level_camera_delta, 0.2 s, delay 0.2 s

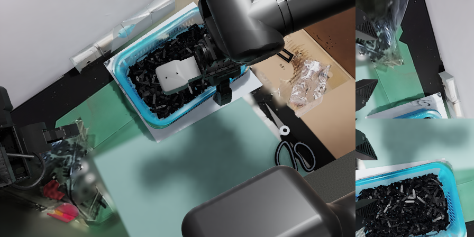R 77 861 248, 0 100 1, -38 -1 93, 70. L -267 870 125, 9 97 22, 95 -15 29, 70. Camera 1010, 0 98 19, 100 0 0

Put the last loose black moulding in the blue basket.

done
